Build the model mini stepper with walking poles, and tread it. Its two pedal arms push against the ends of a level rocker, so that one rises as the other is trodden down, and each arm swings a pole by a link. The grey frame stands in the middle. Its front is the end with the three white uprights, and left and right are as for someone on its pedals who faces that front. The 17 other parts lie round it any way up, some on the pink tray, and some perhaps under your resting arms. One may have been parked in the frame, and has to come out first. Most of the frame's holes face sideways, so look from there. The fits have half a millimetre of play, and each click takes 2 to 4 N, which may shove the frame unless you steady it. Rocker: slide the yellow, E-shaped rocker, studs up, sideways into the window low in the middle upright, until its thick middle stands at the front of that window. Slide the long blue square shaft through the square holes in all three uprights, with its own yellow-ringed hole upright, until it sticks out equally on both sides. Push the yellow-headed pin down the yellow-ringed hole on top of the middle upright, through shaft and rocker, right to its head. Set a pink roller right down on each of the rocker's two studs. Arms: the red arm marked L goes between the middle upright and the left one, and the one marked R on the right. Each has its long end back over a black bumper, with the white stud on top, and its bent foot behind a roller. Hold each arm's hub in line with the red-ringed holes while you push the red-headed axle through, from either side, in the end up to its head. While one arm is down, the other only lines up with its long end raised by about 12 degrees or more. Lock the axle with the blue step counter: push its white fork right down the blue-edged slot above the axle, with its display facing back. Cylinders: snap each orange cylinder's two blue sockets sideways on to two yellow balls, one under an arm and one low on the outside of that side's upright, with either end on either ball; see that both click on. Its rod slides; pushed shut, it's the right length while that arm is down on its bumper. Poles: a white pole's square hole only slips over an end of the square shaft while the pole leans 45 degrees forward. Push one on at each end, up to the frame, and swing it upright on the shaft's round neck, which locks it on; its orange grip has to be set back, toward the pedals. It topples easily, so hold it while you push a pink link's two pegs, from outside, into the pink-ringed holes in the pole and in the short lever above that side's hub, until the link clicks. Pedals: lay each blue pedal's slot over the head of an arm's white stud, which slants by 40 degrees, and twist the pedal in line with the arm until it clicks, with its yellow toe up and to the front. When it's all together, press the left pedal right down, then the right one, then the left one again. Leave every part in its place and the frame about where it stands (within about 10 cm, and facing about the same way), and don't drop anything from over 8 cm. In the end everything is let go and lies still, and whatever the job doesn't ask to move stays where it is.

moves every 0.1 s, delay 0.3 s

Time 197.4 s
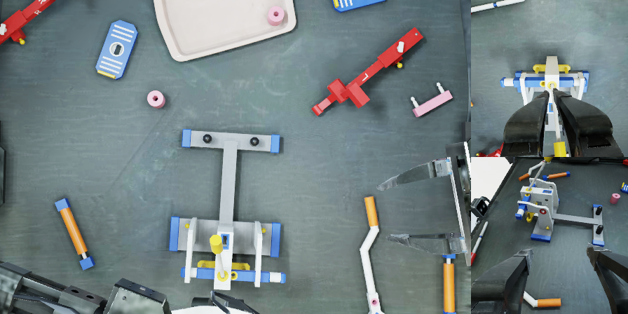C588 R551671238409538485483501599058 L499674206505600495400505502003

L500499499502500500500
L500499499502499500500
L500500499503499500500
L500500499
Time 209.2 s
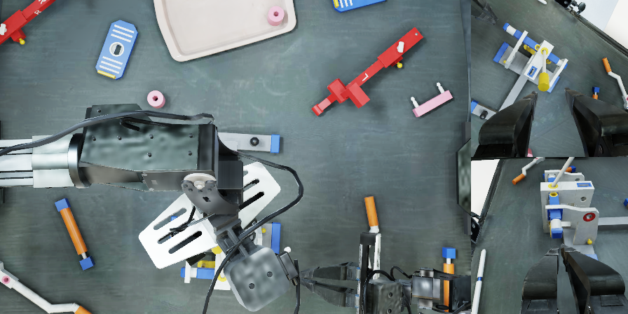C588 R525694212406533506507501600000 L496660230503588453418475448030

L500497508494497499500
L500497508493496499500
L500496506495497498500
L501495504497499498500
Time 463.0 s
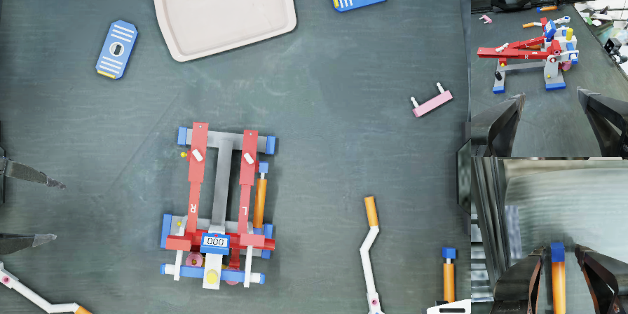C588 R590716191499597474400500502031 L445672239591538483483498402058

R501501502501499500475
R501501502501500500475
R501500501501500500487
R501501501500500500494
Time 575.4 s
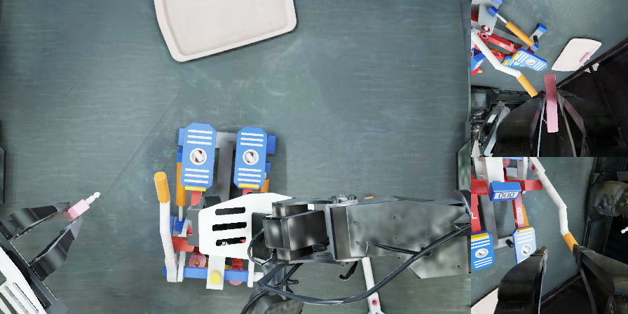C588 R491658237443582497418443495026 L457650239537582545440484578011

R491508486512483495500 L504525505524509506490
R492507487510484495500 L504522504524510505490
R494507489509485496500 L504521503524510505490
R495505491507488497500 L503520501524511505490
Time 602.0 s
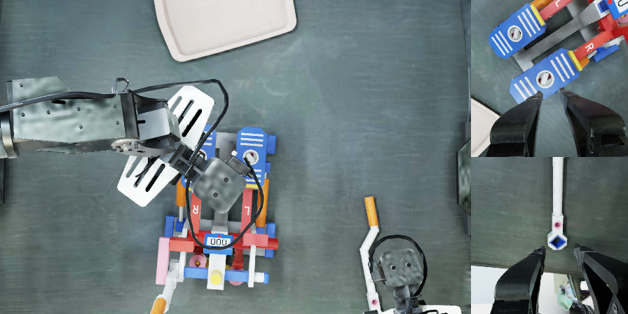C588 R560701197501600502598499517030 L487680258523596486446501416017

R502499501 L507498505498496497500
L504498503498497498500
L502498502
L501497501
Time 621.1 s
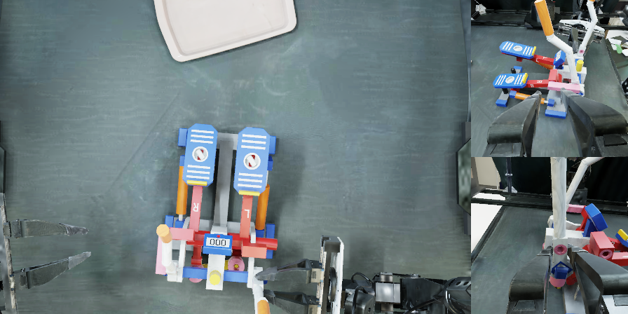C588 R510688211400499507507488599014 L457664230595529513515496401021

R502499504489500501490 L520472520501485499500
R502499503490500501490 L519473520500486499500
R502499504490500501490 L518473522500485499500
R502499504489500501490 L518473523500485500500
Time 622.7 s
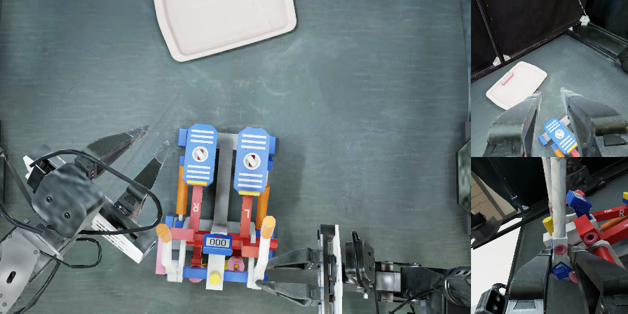C588 R510688215400499508506543590014 L481643262560537571578494438021

R502500501 L517519525495487502500
R502499501 L516519527495487501500
R502500502 L515521527494487501500
R502500501 L514522528494487501500
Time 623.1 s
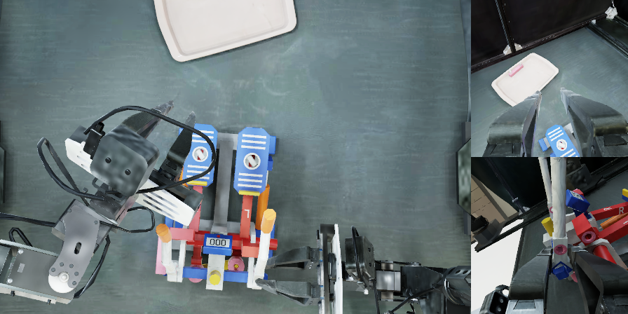C588 R510688215400499508506546589014 L487651270545544578588494452021

L512522529494487501500
L511522529495487501500
L510523530495487501500
L508514520496492500500
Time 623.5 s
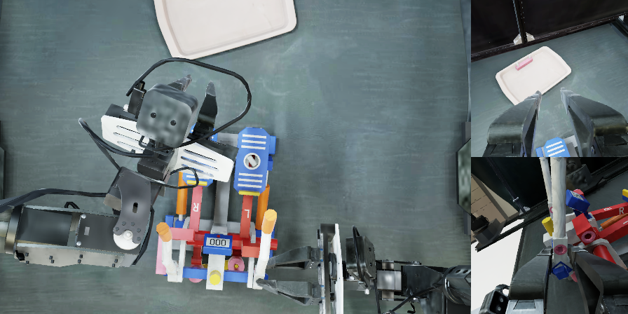C588 R510688215400499507506546589014 L491660280530551581595494468021

L506514521496492499500
L506517523496491499500
L506521529495488499500
L504513521497491499500
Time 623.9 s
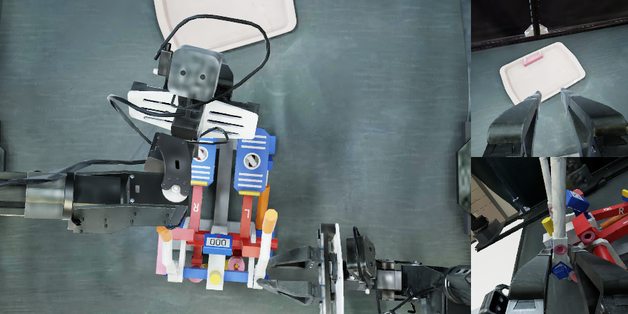C588 R510688215400498507506546589014 L493669290517556581598496482021

L503514521497492499500
L502518523496491499500
L502522529496489499500
L501513523497491499500
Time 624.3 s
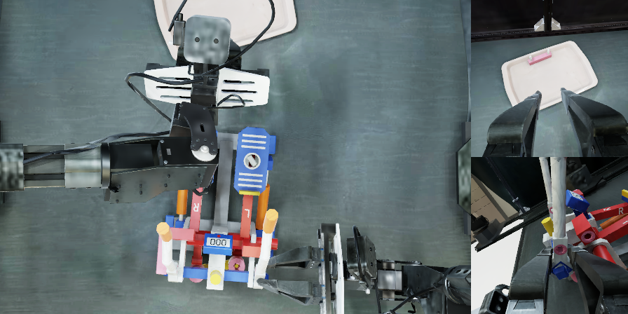C588 R511688215400498507506546589014 L494677298506560579600496495021

L500514522497491499500
L500517522497491498500
L498522528496489498500
L498513522497492498500
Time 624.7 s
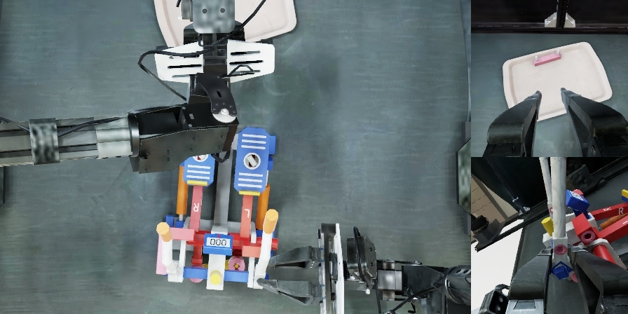C588 R511688215400498507506545589014 L494685306496564577600498507021

L498510519498493498500
L500509515498494498500
L500509514498494498500
L499507514498494498500
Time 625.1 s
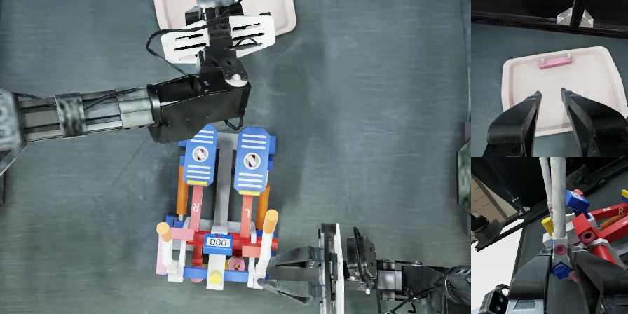C588 R511688215400498507506545589014 L492693314487568573598499519021

L499502511499496498500
L500501508500497498500
L501499507
L501500506500498498500
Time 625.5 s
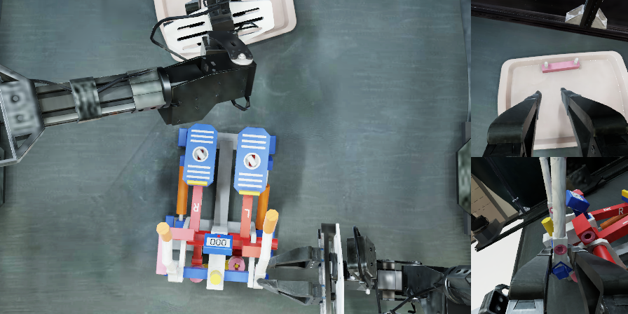C588 R511688215400498507506545589014 L491699319481570569596500526021

L502499506500498498500
L502499507500498498500
L501498507500498498500
L501497505
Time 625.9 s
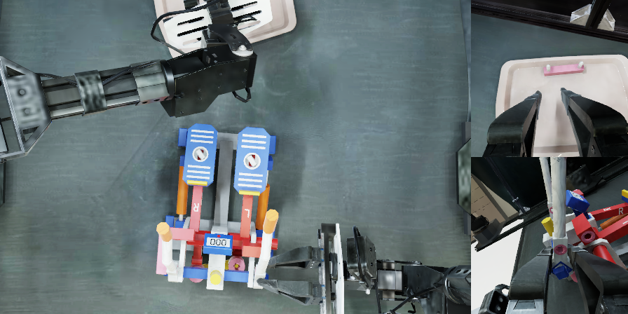C588 R511688215400498507506545589014 L490701321479570568596500529021

L502494504
L504492502
L505492501
L504492501
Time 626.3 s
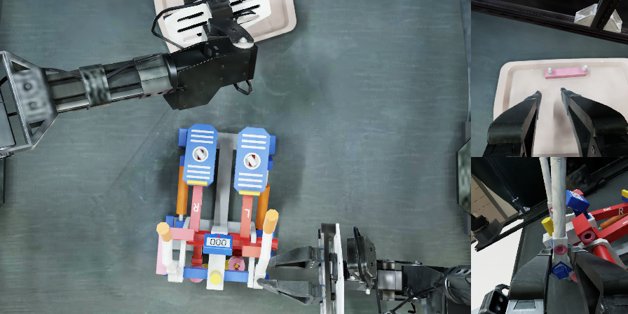C588 R511688215400498507506545589014 L489703323477571567595501532021

L503492501
L503492501
L503493501
L502493500
L501493501
L501495501
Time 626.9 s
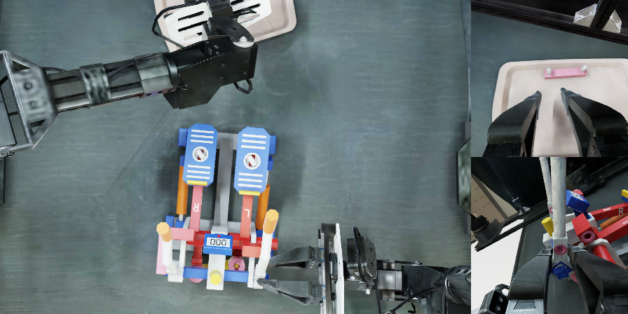C588 R511688215400498507506545589014 L490703323478571567595500531021

hold
hold
hold
hold
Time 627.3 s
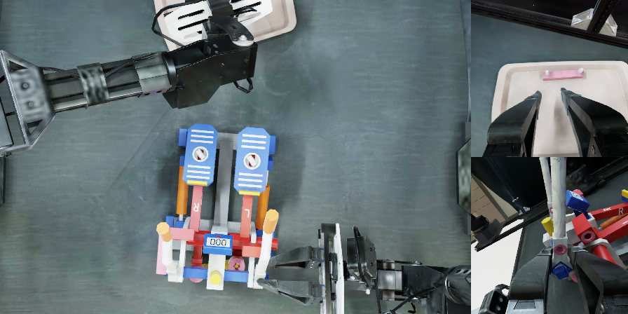C588 R511688215400498507506545589014 L490702323479571567595499531021

hold
R500500500500500500514 L498508507
R500500500500500500508 L494517514500499500500
L491523517
R500503500 L489527517
R500503500 L489528513500499503500
R500503500 L490525509500499503500
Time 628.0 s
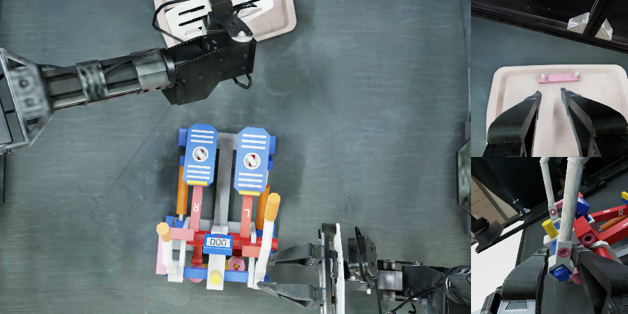C588 R511687215400498508506546589022 L491702326481571568595496531021

R508503499 L491523506499500504500
R516503499 L492521504498500504500
R518501497 L492519504499500504500
R516500496 L492518503499500504500
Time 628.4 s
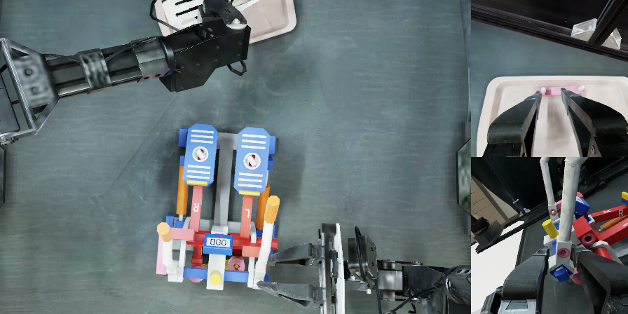C588 R511687216400498508506546589022 L489706331480570569594495533021

R513499498 L493515502499500503500
R511500499 L493515499498500504500
R510499498 L493513500498499503500
R509499498 L494514498499500503500
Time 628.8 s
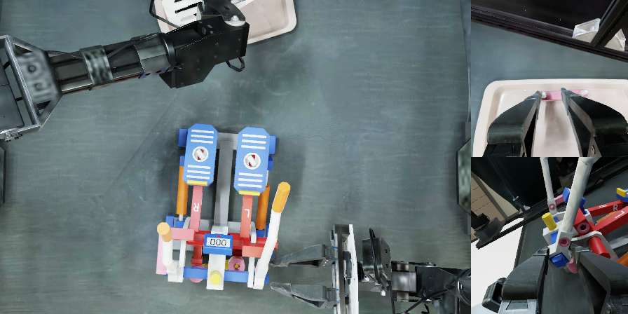C588 R516688215400498507506545589022 L489708332480570569594495532021

R510499499 L494513499499500504500
R508500499 L495510499499500503500
R506500500 L496507499
R503500501 L497504500
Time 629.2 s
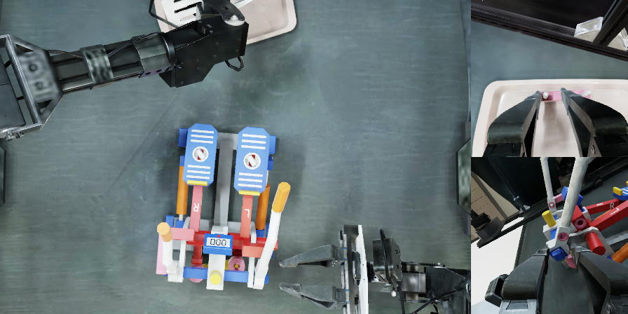C588 R519688215400498508506545589022 L488710332480570568594496532021

L498503500
hold
L498502500499500500479
L500501500500500500479
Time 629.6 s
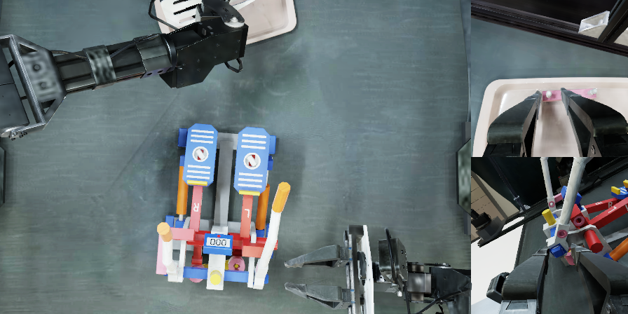C588 R521688215400498508506545589022 L487711332478570568595497533021

L499501499499500500491
L499502499
hold
hold
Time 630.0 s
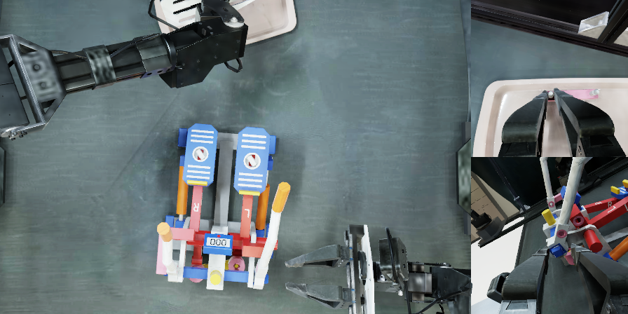C588 R521688215400498508506545589022 L487711332479570568595498532005

hold
hold
hold
L499502499
L499502499
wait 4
L499502499
hold
hold
R497504489499496496506 L500487499
R494506478498491493506 L499474500
R494508468498487490500 L501469501501499498496
R493507465499486490500 L507465502503500494496
R495507461500485490500 L514469503505501489496
R496505459501484490500 L518474503505502486496
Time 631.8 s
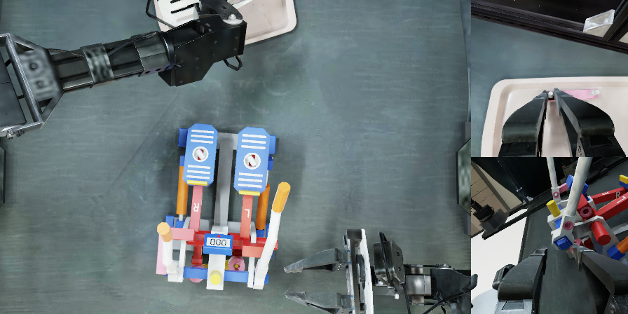C588 R521690211400504501503547588027 L486710331476571566594501533005

R499503456502482489500 L521476502505503482496
R501502455503480489500 L524476501505504479496
R505501457505480490500 L527474499505504476496
R506499459506480491500 L527475496504504475496
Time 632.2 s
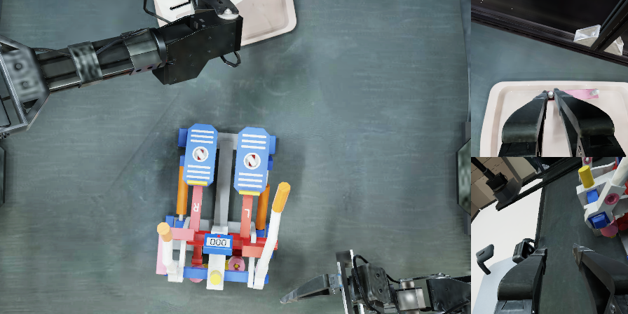C588 R520693200402516486495547588027 L488705332482572567594493533005

R508498463508480492500 L527474493503504475496
R510496466509481493500 L527475490501505475496
R511495472511481494500 L527473487500506475496
R512495475511482494500 L526474485499507476496
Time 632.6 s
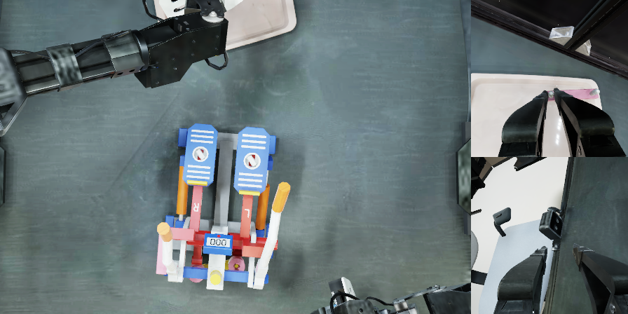C588 R523694183413532462478544587027 L495702331504572570588465531005

R512495481513482495500 L526473481497507476496
R512494485514483496500 L524473478496507476496
R511493492516484497500 L523473475494507477496
R510492496516485498500 L521474472493508478496
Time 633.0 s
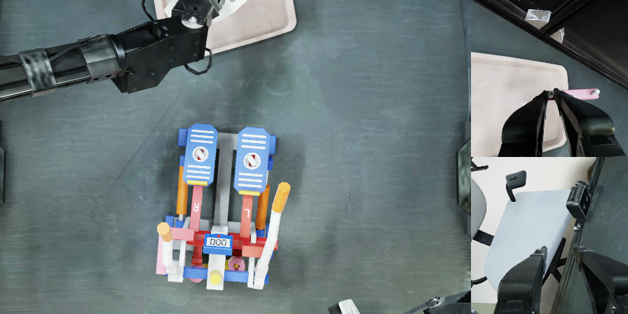C588 R529695174427546449462535586027 L502698327526569567576442530005

R508490501517486499500 L519473469492508478496
R507490505518487499500 L517474467491508479496
R504489512519489500500 L515474465490508480496
R502488516519490500500 L514474463489509481496
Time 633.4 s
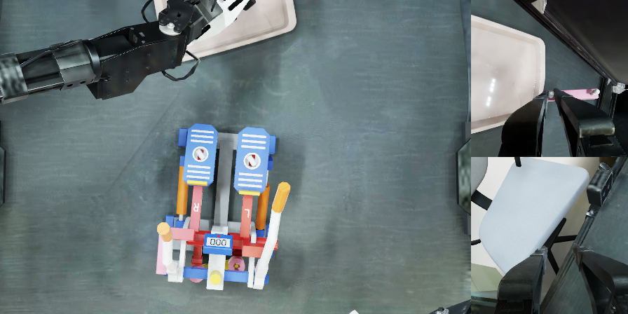C588 R535694171441560446447521582027 L508693320548566558560427533005

R499486522521492502500 L511476460488509482496
R498484525521493502500 L509476459487509483496
R496482529522494503500 L506477456486510484496
R495480532522495503500 L505477454485511485496
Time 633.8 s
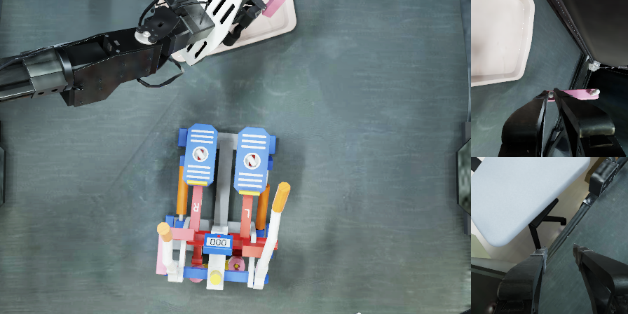C588 R539693176449573454435503576027 L512688310565560546544421542005

R493478536522497503500 L504479454484511486496
R492475537521499504500 L505479455483510487496
R492481527514500503500 L505484467489508491496
R492480526513501503500 L507487469490508493496
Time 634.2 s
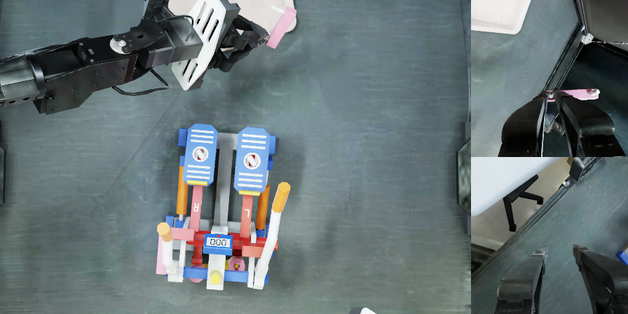C588 R540688186451582471430482569027 L512682297579555528534423554005

R491477531515502504500 L510488468488508493496
R492477528514502504500 L510488469489508493496
R492475529514503504500 L511491469489509494496
R493473532515503503500 L512492469487509495496
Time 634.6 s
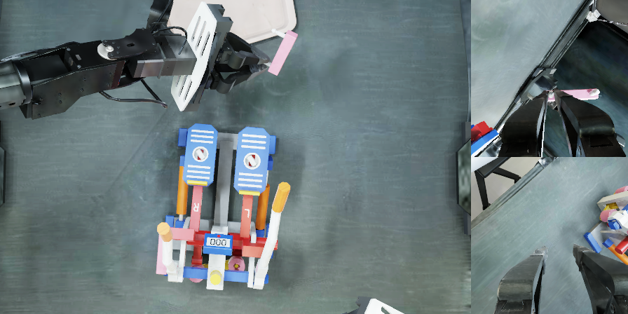C588 R539683197448585488430467563027 L513679288586550514530430564005

R494473531514503503500 L511495469487509497496
R494472532514505504500 L511496469487509497496
R495471534514507505500 L512493468487510497496
R495473533513506504500 L511494469487510498496
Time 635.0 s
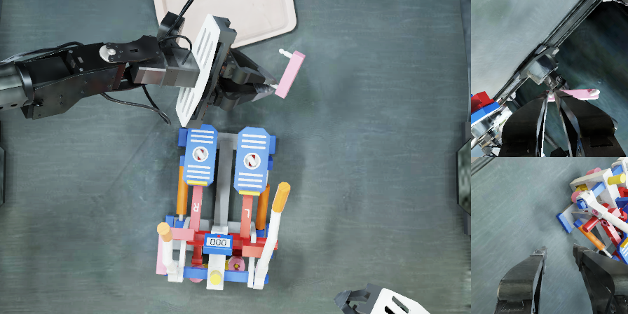C588 R539676207445584504433453557027 L515678279589546500531439573005

R495476535514508505500 L510494468486510499496
R494479540517510506500 L509494466485511499496
R494485529512508505500 L507494474490508499496
R492495528513508507500 L505493472488509500496
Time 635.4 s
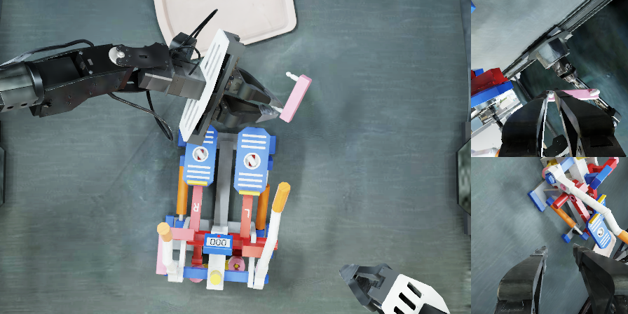C588 R538668218443579521438442553027 L517678271589543485537452579005

R490503530515509509500 L504494468485510502496
R492505523512507506500 L504495473489509501496
R492506521512505507500 L503494474489509502496
R491507521512505508500 L502496475488509503496
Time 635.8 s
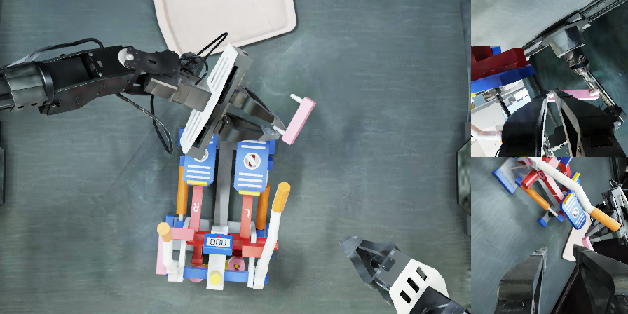C588 R537664229439570538448429548027 L518677263586541471544466583005

R491507520512504508500 L501495474489509503496
R491506517511503508500 L500495477490508502496
R492505514510502507500 L501495479492507502496
R493503512509501506500 L501495481493506502496
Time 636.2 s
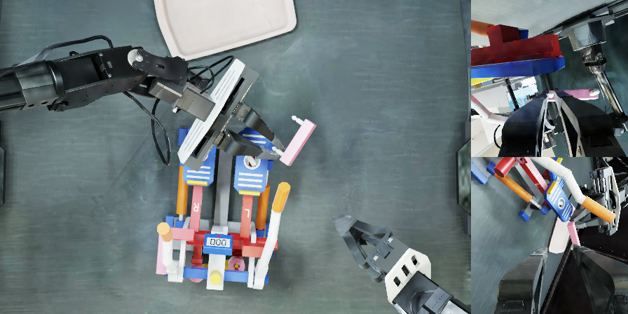C588 R534667235436559549457419541027 L517678257582539458552481583005

R494502511508501505500 L502495482494506502496
R495501509506502504500 L502495485496505501496
R495501507505501504500 L502495487496504501496
R495501508505501505500 L501495486495504501496
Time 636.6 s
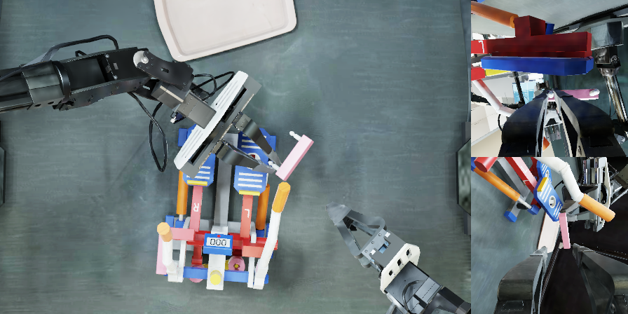C588 R533669239432549555464413533027 L516678252577538449558491581005

R495502508506500505500 L501495485494505502496
R496501506505501503500 L502495488496504501496
R497500504503501502500 L503495490498503499496
R497499504 L504495492
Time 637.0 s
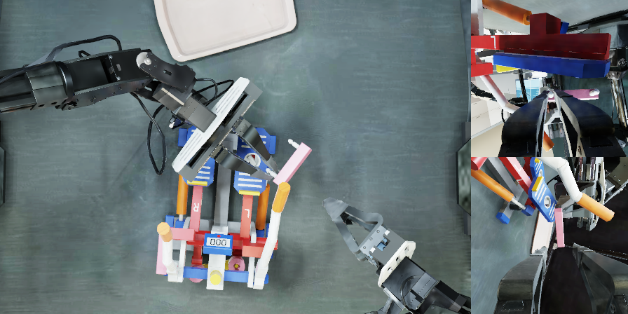C588 R532670240429542556469409529027 L515678250575538445560497580005

R498499503 L504494492
R498500503 L504495493
R498500504 L504495493
R498499503 L503495494
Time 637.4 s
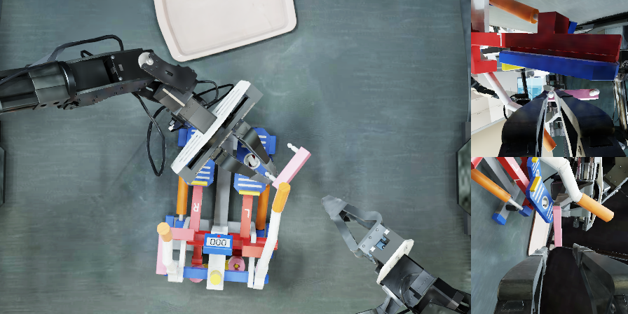C588 R531670241428540557470408526027 L515678249573537443561499579005

R498498501 L502497497
R498499500 L501498500
hold
hold
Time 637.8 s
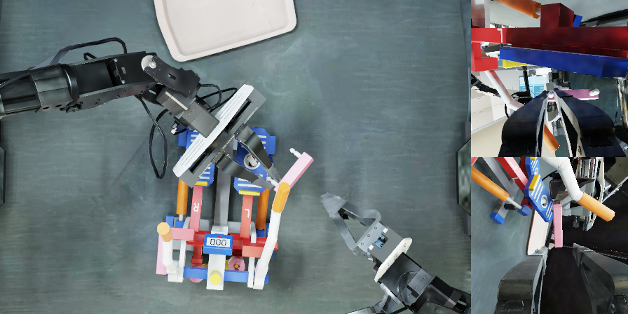C588 R531670242429539558470408526027 L515677247573536442563499578005

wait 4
R493503506501499500500
R487506512
R489506512
R491506511501499499500
R491507508
